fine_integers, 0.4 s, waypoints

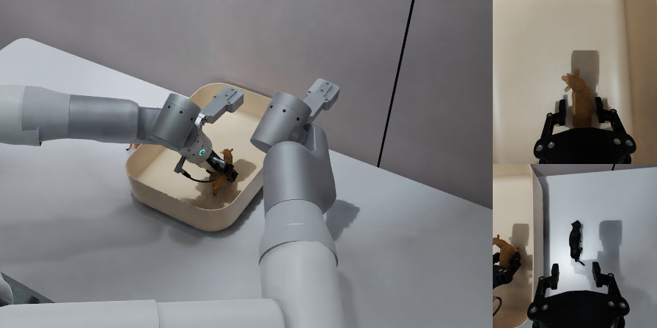R 590 -239 139, 50 12 -86, 5 -99 -11, 49. L 603 -66 44, 50 0 -86, 1 -100 0, 42. Camera -129 -573 931, 61 37 -70, 52 -86 0
59022,-23886,13862,-29133,-218,-7910,4903,60281,-6619,4354,-30324,-197,-8206,4218

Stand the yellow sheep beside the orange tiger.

59019,-23886,13857,-29133,-219,-7909,4980,60213,-6598,5707,-30317,-184,-8180,1432
